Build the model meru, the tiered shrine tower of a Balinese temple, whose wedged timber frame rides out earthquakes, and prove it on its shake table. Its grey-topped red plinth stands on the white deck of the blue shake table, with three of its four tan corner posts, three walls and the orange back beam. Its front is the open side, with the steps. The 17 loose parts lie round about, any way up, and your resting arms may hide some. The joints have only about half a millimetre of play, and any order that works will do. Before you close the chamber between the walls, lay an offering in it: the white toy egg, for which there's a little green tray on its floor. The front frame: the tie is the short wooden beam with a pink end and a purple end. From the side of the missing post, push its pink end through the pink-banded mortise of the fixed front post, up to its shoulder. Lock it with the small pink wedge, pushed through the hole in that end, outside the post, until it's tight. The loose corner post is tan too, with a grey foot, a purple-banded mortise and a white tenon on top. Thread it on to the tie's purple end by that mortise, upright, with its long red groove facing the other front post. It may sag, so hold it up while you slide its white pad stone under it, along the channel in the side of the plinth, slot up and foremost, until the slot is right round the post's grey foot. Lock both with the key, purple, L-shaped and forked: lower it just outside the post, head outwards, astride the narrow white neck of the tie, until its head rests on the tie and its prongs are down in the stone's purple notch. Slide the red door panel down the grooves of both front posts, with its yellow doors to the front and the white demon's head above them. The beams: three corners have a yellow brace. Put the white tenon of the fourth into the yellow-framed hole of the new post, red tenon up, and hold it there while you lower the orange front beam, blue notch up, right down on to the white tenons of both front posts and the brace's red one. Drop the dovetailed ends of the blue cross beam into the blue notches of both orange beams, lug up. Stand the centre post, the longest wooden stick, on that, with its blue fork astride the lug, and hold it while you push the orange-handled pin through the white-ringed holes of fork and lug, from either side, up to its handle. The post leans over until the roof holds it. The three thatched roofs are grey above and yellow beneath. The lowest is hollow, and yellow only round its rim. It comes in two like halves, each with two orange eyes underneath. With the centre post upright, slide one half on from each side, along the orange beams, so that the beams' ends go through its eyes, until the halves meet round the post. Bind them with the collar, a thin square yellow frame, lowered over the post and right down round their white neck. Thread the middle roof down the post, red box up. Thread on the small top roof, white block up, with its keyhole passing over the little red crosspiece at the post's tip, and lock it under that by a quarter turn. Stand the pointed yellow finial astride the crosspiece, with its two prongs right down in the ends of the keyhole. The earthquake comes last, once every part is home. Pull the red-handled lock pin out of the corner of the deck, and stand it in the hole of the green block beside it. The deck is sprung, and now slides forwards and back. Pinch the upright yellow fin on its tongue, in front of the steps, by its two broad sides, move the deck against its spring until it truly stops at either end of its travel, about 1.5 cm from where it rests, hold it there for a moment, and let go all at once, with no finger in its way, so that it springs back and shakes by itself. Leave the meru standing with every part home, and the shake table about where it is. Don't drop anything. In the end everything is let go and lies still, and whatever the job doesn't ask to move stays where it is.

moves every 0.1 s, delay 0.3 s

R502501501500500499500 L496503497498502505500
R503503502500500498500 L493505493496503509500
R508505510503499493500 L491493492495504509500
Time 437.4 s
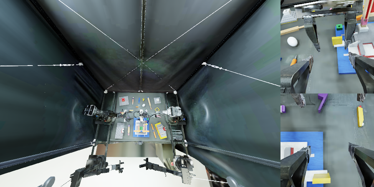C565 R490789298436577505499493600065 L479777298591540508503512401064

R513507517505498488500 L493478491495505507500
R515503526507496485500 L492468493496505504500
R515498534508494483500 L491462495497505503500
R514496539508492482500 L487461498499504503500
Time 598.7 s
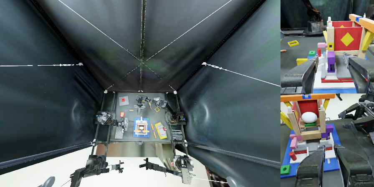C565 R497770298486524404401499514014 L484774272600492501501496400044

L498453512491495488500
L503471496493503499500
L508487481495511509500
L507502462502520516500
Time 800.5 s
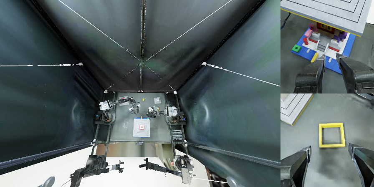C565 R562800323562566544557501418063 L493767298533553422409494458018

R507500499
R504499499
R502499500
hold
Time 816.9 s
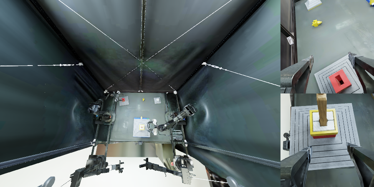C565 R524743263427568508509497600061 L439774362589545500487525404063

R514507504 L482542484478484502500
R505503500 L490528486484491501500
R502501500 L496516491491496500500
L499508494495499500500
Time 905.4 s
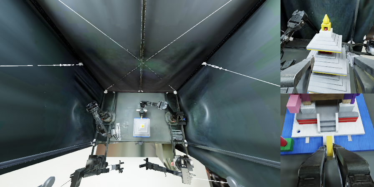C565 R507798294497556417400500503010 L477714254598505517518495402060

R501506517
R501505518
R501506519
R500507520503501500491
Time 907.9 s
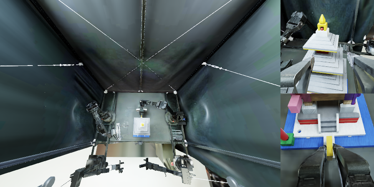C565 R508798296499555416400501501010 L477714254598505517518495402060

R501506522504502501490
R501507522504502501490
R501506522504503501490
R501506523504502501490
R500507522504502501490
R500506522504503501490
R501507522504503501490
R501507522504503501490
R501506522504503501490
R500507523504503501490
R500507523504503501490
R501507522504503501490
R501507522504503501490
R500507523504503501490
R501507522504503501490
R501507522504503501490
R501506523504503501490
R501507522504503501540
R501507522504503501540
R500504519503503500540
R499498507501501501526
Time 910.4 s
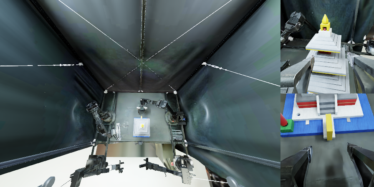C565 R508801304496558419400500505063 L477714254598505517518495402060

R499498497
R502495503499500499500
R503492508498500499500
R504488515
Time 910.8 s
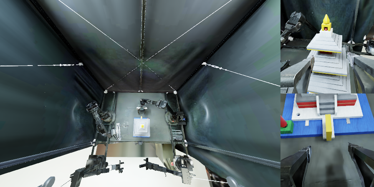C565 R508800303497558418400500504063 L477714254598505517518495402060

R504485521
R503485527
R502485528
R500487525502501499500
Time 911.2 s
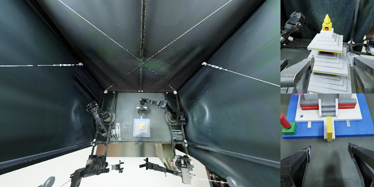C565 R508797305499556417400500502063 L477714254598505517518495402060

R499491522502501500500
R499496514
R501499509
R502501506
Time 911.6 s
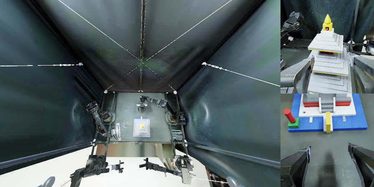C565 R508791312498557418400499502063 L477714254598505517518495402060

R502502506
R501502506
R501502506
R502502505
R501501502
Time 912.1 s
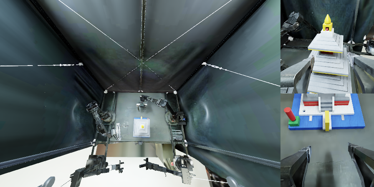C565 R507791313498557418400498502063 L477714254598505517518495402060

hold
hold
hold
R506495501494499499500
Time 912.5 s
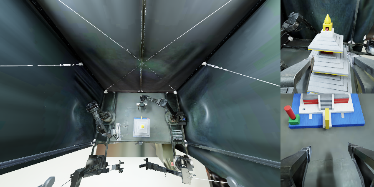C565 R508791315497557418400499503063 L477714254598505517518495402060

R510490500489498498500
R511484502482498499500
R509483503481503503500
R505489502487503503500
R502494500494502502500
R501498497
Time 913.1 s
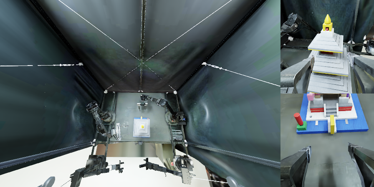C565 R511787315499542409400501502063 L477714254598505517518495402060

R501499497
R501499496
R501500496
R500500497
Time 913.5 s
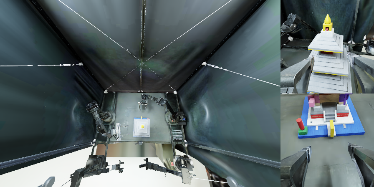C565 R511786316496539408400500505063 L477714254598505517518495402060

R500499497
hold
hold
hold
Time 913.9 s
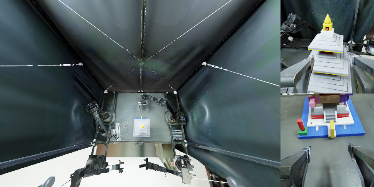C565 R512786316496538407400500505063 L477714254598505517518495402060

hold
hold
hold
hold
hold
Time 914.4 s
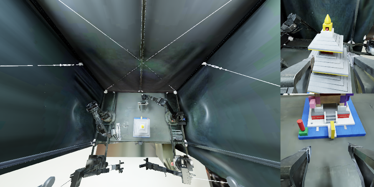C565 R512786315496537407400500504063 L477714254598505517518495402060

hold
hold
hold
hold
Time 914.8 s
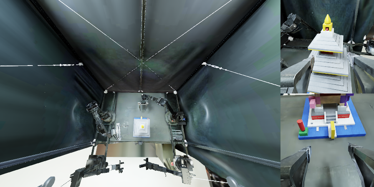C565 R512786315496537407400500504063 L477714254598505517518495402060

hold
hold
hold
hold
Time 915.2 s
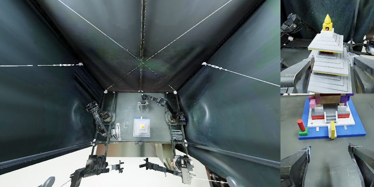C565 R512786315496537407400500504063 L477714254598505517518495402060

hold
hold
hold
hold
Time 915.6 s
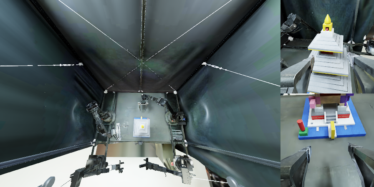C565 R512786315496537407400500504063 L477714254598505517518495402060

done
